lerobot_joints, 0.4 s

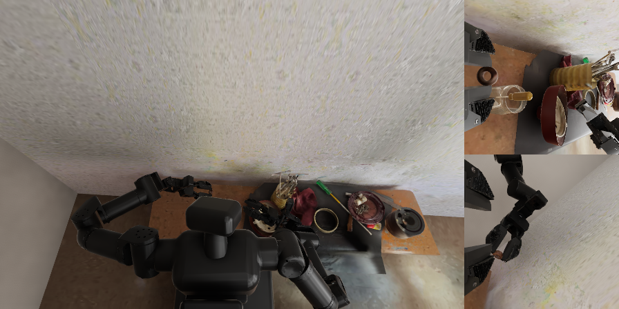R joints 34 -34 -2 -116 -60 13 59, 274 -113 238, 39 90 19, 74 -18 -65, 45. L joints -51 68 -74 -119 36 14 -34, 361 69 182, 8 -79 -61, -99 -2 -11, 25. Camera -125 -49 1398, 51 0 -86, 0 -100 0
{"right_j1.pos": 34.1, "right_j2.pos": -33.9, "right_j3.pos": -2.1, "right_j4.pos": -116.3, "right_j5.pos": -60.1, "right_j6.pos": 13.2, "right_j7.pos": 58.6, "right_grip.pos": 55, "left_j1.pos": -50.6, "left_j2.pos": 68.1, "left_j3.pos": -74.4, "left_j4.pos": -119.5, "left_j5.pos": 36.4, "left_j6.pos": 13.6, "left_j7.pos": -34.5, "left_grip.pos": 30}

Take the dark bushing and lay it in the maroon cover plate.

{"right_j1.pos": 33.3, "right_j2.pos": -34.5, "right_j3.pos": -1.1, "right_j4.pos": -117.4, "right_j5.pos": -67.8, "right_j6.pos": 20.6, "right_j7.pos": 55.7, "right_grip.pos": 56, "left_j1.pos": -45.7, "left_j2.pos": 71.1, "left_j3.pos": -74.0, "left_j4.pos": -121.0, "left_j5.pos": 39.1, "left_j6.pos": 0.8, "left_j7.pos": -30.7, "left_grip.pos": 0}
